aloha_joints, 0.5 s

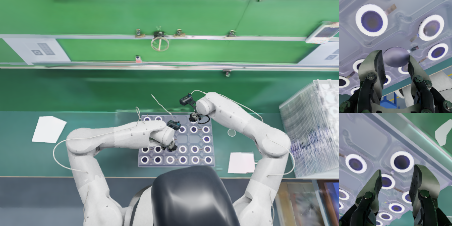R joints 12 -63 -28 -79 23 10 63, 496 -105 53, 10 18 -98, 59 -81 -9, 42. L joints 2 -61 12 -108 -25 42 -56, 328 30 46, -3 -18 -98, -46 -87 17, 35. Camera 70 37 1108, 40 0 -92, 0 -100 0
[0.033, -1.063, 0.207, -1.878, -0.433, 0.734, -0.981, 0.28, 0.208, -1.096, -0.481, -1.383, 0.394, 0.182, 1.105, 0.33]

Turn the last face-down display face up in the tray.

[0.195, -0.817, 0.057, -1.901, -0.603, 0.507, -0.879, 0.23, 0.214, -0.769, -0.429, -1.709, 0.336, -0.012, 0.848, 0.33]
